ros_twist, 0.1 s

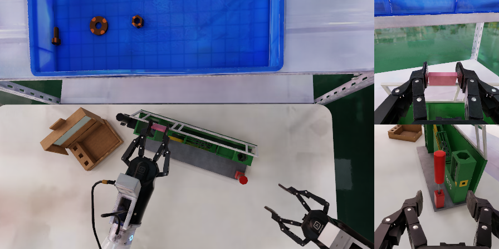R 357 -153 163, 46 80 -40, 87 -50 0, 59. L 526 147 246, 97 -25 -5, -25 -97 1, 38. Camera 470 4 870, 10 11 -99, 5 -99 -11

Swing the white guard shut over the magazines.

right_twist: {linear: {x: 0.000, y: 0.000, z: 0.000}, angular: {x: 0.00, y: 0.00, z: 0.00}}
right_gripper: {position: 0.059}
left_twist: {linear: {x: -0.083, y: 0.020, z: -0.073}, angular: {x: 0.06, y: 0.10, z: 0.00}}
left_gripper: {position: 0.031}
